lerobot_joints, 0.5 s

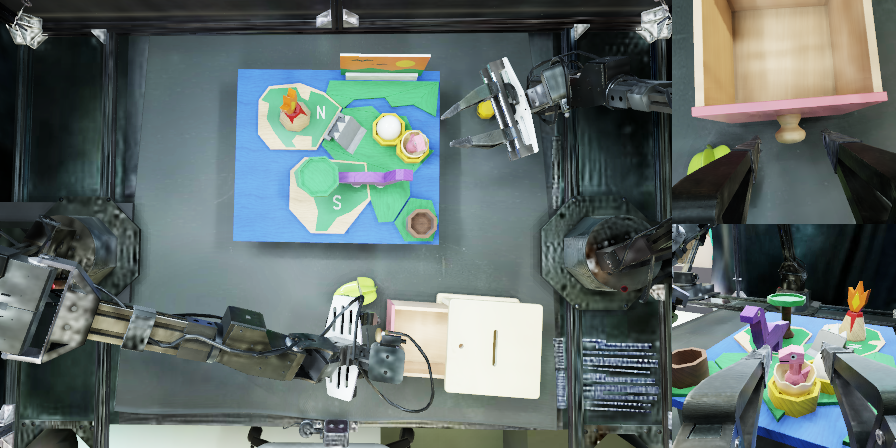R joints -72 19 47 93 100 -158, 188 -176 169, -34 93 17, 94 33 5, 35. L joints -19 22 6 20 27 -30, -142 -63 79, -4 -59 -81, -100 7 0, 42. Camera 6 -14 861, 5 2 -100, 0 -100 -2
{"right_j1.pos": -72.1, "right_j2.pos": 18.9, "right_j3.pos": 46.8, "right_j4.pos": 93.0, "right_j5.pos": 99.9, "right_j6.pos": -158.5, "right_grip.pos": 59, "left_j1.pos": -18.7, "left_j2.pos": 22.5, "left_j3.pos": 6.3, "left_j4.pos": 20.0, "left_j5.pos": 26.9, "left_j6.pos": -30.3, "left_grip.pos": 71}

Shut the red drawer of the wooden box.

{"right_j1.pos": -72.1, "right_j2.pos": 18.9, "right_j3.pos": 46.8, "right_j4.pos": 93.0, "right_j5.pos": 99.9, "right_j6.pos": -158.5, "right_grip.pos": 59, "left_j1.pos": -18.3, "left_j2.pos": 25.5, "left_j3.pos": 5.0, "left_j4.pos": 20.4, "left_j5.pos": 25.9, "left_j6.pos": -30.6, "left_grip.pos": 72}
